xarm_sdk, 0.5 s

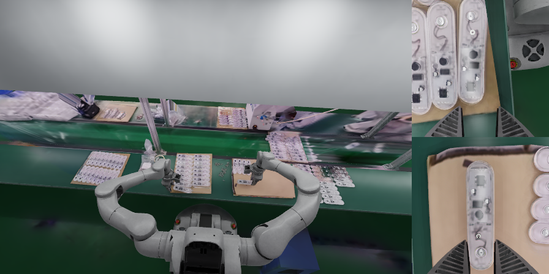R 504 -334 72, 0 -1 -100, 100 0 0, 34. L 434 275 32, 0 0 -100, -99 13 0, 44. Camera -99 -4 1255, 65 3 -76, 7 -100 2
right.set_servo_cartesian([504.2, -334.0, 71.8, 179.9, 0.3, 90.0])
right.set_gripper_position(238)
left.set_servo_cartesian([434.4, 274.9, 32.4, -179.8, 0.0, -97.2])
left.set_gripper_position(309)

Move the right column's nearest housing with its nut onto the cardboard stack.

right.set_servo_cartesian([521.6, -412.9, 74.2, 179.8, 0.2, 90.6])
right.set_gripper_position(163)
left.set_servo_cartesian([434.4, 275.0, 32.3, -179.8, -0.1, -97.2])
left.set_gripper_position(322)
